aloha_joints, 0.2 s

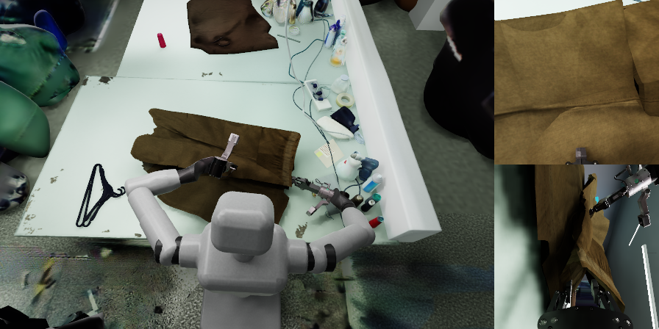R joints 38 48 -79 -42 -70 -44 -74, 448 -245 80, 40 92 -3, 1 3 100, 30. L joints -74 40 94 -101 -115 29 51, 504 86 116, 54 -17 -82, -33 -94 -2, 0. Camera -149 -1 1288, 49 1 -87, 5 -100 2
[-1.283, 0.694, 1.636, -1.755, -1.999, 0.504, 0.892, 0.00, 0.670, 0.844, -1.374, -0.741, -1.228, -0.772, -1.287, 0.43]

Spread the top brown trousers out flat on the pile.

[-1.279, 0.691, 1.637, -1.756, -2.004, 0.511, 0.879, 0.00, 0.669, 0.821, -1.370, -0.750, -1.218, -0.766, -1.281, 0.44]
